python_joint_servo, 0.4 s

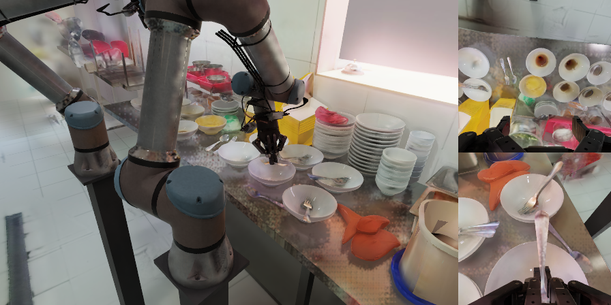R joints 103 -70 112 -114 -112 -50, 443 -167 97, -17 -42 -89, -92 39 0, 9. L joints 73 -126 112 -103 -82 -16, 379 365 470, 48 0 -88, -3 100 -1, 88. Camera -281 -689 598, 61 63 -47, 72 -70 0
right.servo_j([1.794, -1.226, 1.948, -1.995, -1.956, -0.872])
right.gripper.move(0.009)
left.servo_j([1.270, -2.193, 1.956, -1.804, -1.429, -0.285])
left.gripper.move(0.088)

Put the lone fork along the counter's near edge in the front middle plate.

right.servo_j([1.750, -1.243, 1.998, -2.038, -1.983, -0.920])
right.gripper.move(0.000)
